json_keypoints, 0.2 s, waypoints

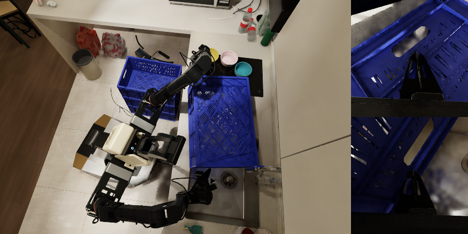R 396 43 47, 24 89 -39, 68 -44 -59, 0. L 230 526 132, 68 -17 -72, 73 25 63, 0. Camera 272 -140 1181, -14 33 -93, 93 38 0
{"right": {"points": [367.2, -63.3, 93.7, 389.5, 47.8, 52.9, 403.0, 38.9, 41.1]}, "left": {"points": [148.8, 546.1, 218.2, 237.4, 528.1, 138.7, 222.7, 523.0, 126.0]}}

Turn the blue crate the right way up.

{"right": {"points": [376.0, -32.7, 146.0, 384.9, 84.8, 121.0, 400.6, 79.5, 109.8]}, "left": {"points": [142.9, 535.9, 246.4, 234.8, 521.6, 169.9, 221.0, 514.8, 157.2]}}
